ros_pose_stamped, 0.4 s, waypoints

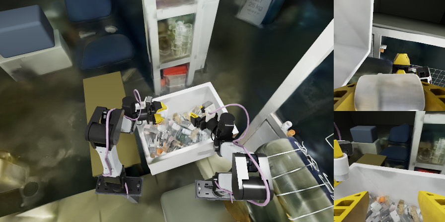R 328 -121 477, 77 60 -21, 61 -79 -1, 56. L 335 38 447, 26 -96 -12, 20 -7 98, 58. Camera -157 3 1281, 51 2 -86, 4 -100 0
right_pose: {position: {x: 0.3279, y: -0.1210, z: 0.4765}, orientation: {x: -0.737, y: -0.248, z: -0.593, w: 0.210}}
right_gripper: {position: 0.0562}
left_pose: {position: {x: 0.3345, y: 0.0377, z: 0.4465}, orientation: {x: 0.729, y: 0.163, z: 0.030, w: 0.664}}
left_gripper: {position: 0.0584}

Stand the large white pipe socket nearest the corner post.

right_pose: {position: {x: 0.2998, y: -0.0725, z: 0.4813}, orientation: {x: -0.688, y: -0.351, z: -0.567, w: 0.288}}
right_gripper: {position: 0.0564}
left_pose: {position: {x: 0.3272, y: -0.0149, z: 0.4836}, orientation: {x: 0.709, y: 0.038, z: 0.013, w: 0.704}}
left_gripper: {position: 0.0520}
